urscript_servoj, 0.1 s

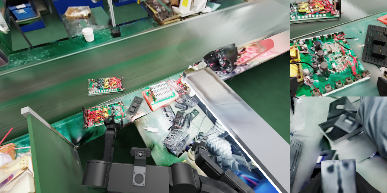R joints 23 68 12 -129 -79 -61 23, 276 -426 63, 55 -21 -81, -41 -91 -4, 39. L joints -1 -5 1 112 6 1 -43, 448 221 96, 93 -2 -38, -1 -100 2, 99. Camera -86 -9 1227, 56 0 -83, 5 -100 3
servoj([0.3936, 1.1860, 0.2074, -2.2441, -1.3849, -1.0578, 0.4093]) # right
rq_move(155) # right
servoj([-0.0204, -0.0806, 0.0245, 1.9541, 0.1079, 0.0132, -0.7550]) # left
rq_move(2) # left

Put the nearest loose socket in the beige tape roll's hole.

servoj([0.6141, 1.1679, 0.0153, -2.3163, -1.4418, -1.0229, 0.3351]) # right
rq_move(184) # right
servoj([-0.0253, -0.0803, 0.0245, 1.9522, 0.1077, 0.0128, -0.7482]) # left
